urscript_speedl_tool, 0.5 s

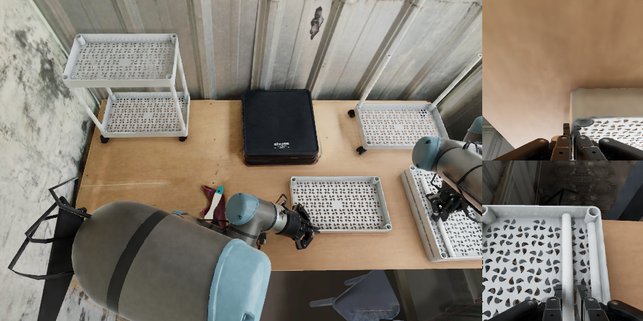R 605 836 260, 3 91 -41, -100 1 -6, 20. L 235 865 223, 74 67 1, -1 0 100, 4. Camera 891, 2 88 47, 100 -2 0

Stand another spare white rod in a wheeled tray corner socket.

speedl(in_tool([0.000, 0.000, 0.000, 0.00, 0.00, 0.00]), a=5) # right
rq_move(198) # right
speedl(in_tool([0.000, 0.000, 0.000, 0.00, 0.00, 0.00]), a=5) # left
rq_move(255) # left
